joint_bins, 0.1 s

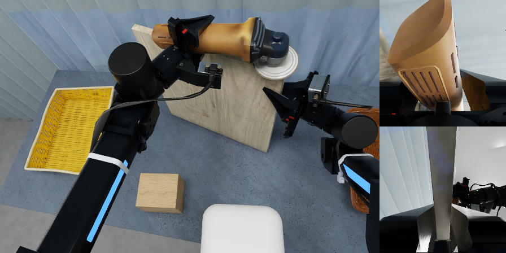R joints 2 123 70 90 -59 32, 485 -85 357, 40 86 31, -91 42 1, 17. L joints -13 106 98 10 28 95, 541 38 488, 76 -65 0, -7 -9 99, 49. Camera 139 -18 881, 43 18 -88, 6 -98 -17

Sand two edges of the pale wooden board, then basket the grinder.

128 127 128 127 128 128 0 128 128 128 128 126 128 19
